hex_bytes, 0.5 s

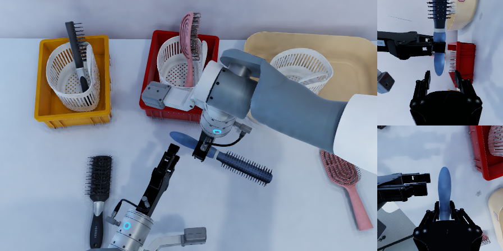R 45 711 281, -7 100 3, 43 0 90, 22. L -20 718 268, 42 1 91, 0 100 -1, 51. Camera 852, 2 90 43, 100 -2 0

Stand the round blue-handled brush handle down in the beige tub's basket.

8007F6806806802800FFF7FF7FC9607F47F87FDE02
